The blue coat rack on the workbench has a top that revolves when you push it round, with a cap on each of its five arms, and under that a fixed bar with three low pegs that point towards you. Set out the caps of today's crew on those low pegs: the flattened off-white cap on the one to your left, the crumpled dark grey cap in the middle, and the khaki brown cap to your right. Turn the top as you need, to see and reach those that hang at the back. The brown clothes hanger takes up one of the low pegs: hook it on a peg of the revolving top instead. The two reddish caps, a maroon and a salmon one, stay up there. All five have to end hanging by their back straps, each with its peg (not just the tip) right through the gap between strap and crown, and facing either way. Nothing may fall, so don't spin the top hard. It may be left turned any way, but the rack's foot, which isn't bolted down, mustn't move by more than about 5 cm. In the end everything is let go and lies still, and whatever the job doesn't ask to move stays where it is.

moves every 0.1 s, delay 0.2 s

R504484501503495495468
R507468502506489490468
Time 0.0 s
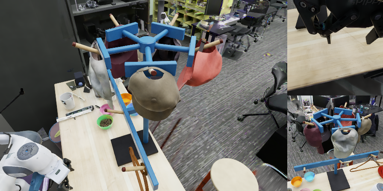C541 R413734348518598511479493597087e282662336

R511453503509485485471
R512443505512483482482
R512440507513481481492
R512440508513481481500
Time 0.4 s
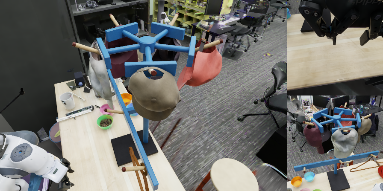C541 R415727348524596516470492595059e280663333

R512441508513480481500
R512441508513480481500
R513441507513480481500
R513441507513481481500
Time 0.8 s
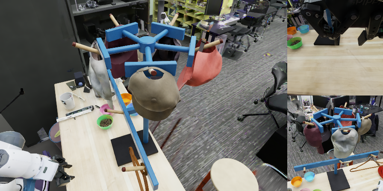C541 R418713348535589530454489588055e276668326

R515441507513481481500
R515441507513480482500
R518441507513480483500
R521441507513479483500
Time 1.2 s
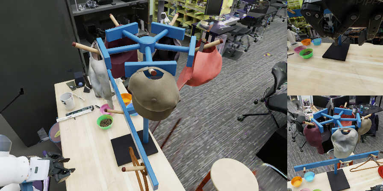C541 R422695350543576548434490575055e277673314

R526441508514479485500
R529442508515479486500
R533444508515478488500
R537445508514477489500
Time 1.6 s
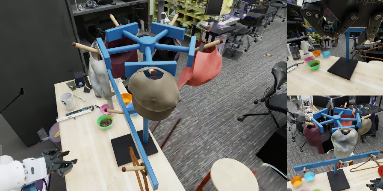C541 R428679352543562566420493559055e285675302

R541447508514477491500
R544448509514477492500
R547450509514476494500
R550451509513476494500
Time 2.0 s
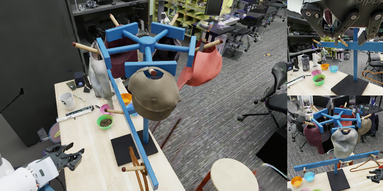C541 R437664355534545582409494540055e303675291

R552451508513476495500
R554450508513476495500
R554450508513476495500
R554449507514477495500
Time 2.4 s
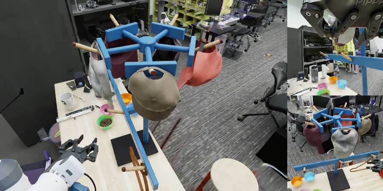C541 R449654358517533593402494520055e325675285

R551450512514478495500
R546453515513479495500
R532464511510484496500
R519475510507490497500
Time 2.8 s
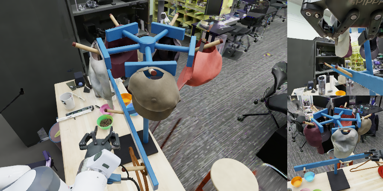C541 R466641363494517598400496494055e361679292

R508486506503496499500
R500492504
R496496504
R496497506
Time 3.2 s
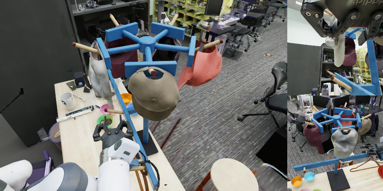C541 R473635370483510598401500483055e378683303

R496497509
R496498511
R497498512499501500500
R498498512
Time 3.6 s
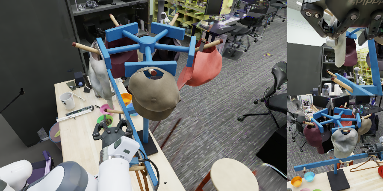C541 R472634371482510598402500482055e379683303

R499498509
R499498505
R500498503
R500498502
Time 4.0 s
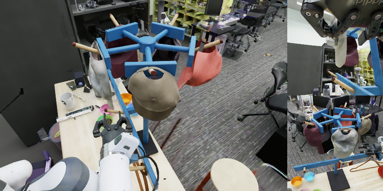C541 R472634374481510598402500481055e378683303

R500498502
R500497502
R500498502
R499498501
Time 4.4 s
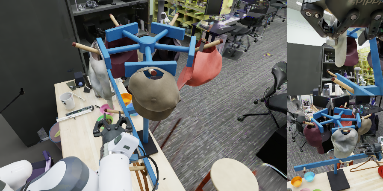C541 R472635374482510598402499482055e378683303

hold
hold
hold
hold
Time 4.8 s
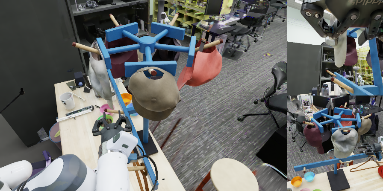C541 R472634374483511598401500483055e377682302

hold
hold
hold
hold
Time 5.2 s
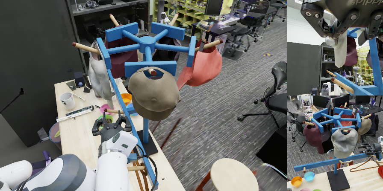C541 R471634374483511598401500483055e376682302

hold
R496503509
R492505519501500499500
R490506530
R488506536
R490505527
R491504525500499500500
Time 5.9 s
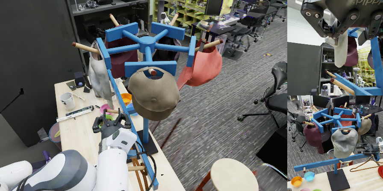C541 R470635380483510598401500483055e375681301

R493503522
R494502520500498500500
R491501518500495500500
R490499515500492499500
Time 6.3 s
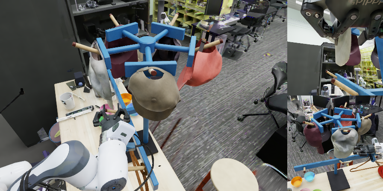C541 R469636388482509598402500482055e374681300

R492497511500493499500
R491496508500491499500
R491496504500490499500
R493497502501490499500
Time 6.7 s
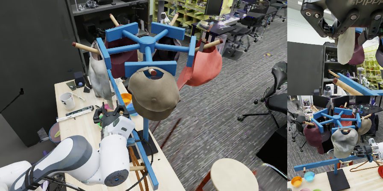C541 R466637393478510597402500478055e375681301

R494497501501489500500
R494498502501488500500
R494498501501489500500
R497498500501492500500
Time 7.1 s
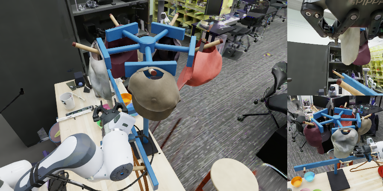C541 R464637395471510595404500470055e378681304

R499499497500495500500
R500500495499496501500
R500501495499497501500
R500501495499497501460
